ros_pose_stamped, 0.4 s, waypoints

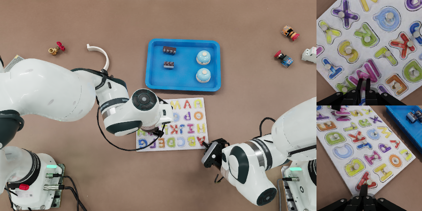R 107 -140 22, 59 35 -73, 77 -53 37, 0. L 160 87 33, 0 0 -100, -59 -81 0, 9. Camera -110 23 1043, 35 3 -93, 1 -100 -3
right_pose: {position: {x: 0.1073, y: -0.1398, z: 0.0217}, orientation: {x: 0.791, y: 0.487, z: 0.370, w: 0.006}}
right_gripper: {position: 0.0003}
left_pose: {position: {x: 0.1600, y: 0.0869, z: 0.0327}, orientation: {x: 0.951, y: -0.310, z: 0.002, w: 0.000}}
left_gripper: {position: 0.0089}

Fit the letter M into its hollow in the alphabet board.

right_pose: {position: {x: 0.1026, y: -0.1438, z: 0.0098}, orientation: {x: 0.793, y: 0.488, z: 0.365, w: 0.003}}
right_gripper: {position: 0.0001}
left_pose: {position: {x: 0.1600, y: 0.0848, z: 0.0305}, orientation: {x: 0.952, y: -0.306, z: 0.002, w: -0.001}}
left_gripper: {position: 0.0000}
